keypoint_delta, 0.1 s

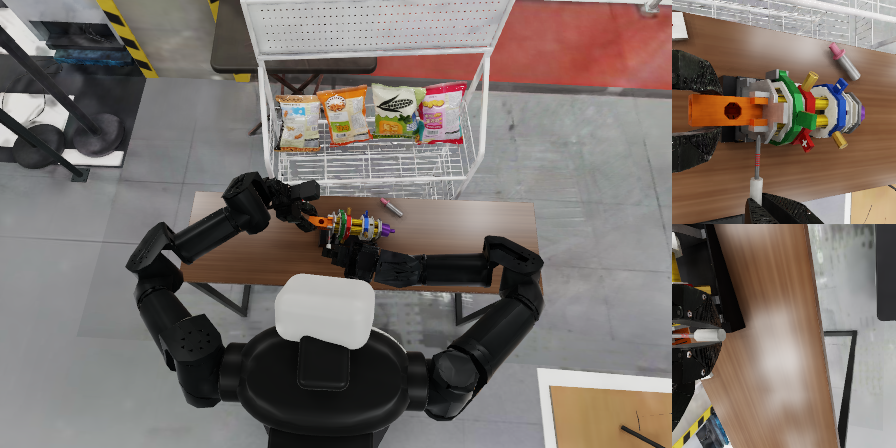R -28 1186 347, -39 85 35, -89 -44 6, 13. L -73 1199 450, 47 88 -3, -4 -1 -100, 30. Camera 1327, -1 94 35, 100 1 0

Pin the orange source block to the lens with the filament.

R500498504487493502510504501 L500500500501500529499499470
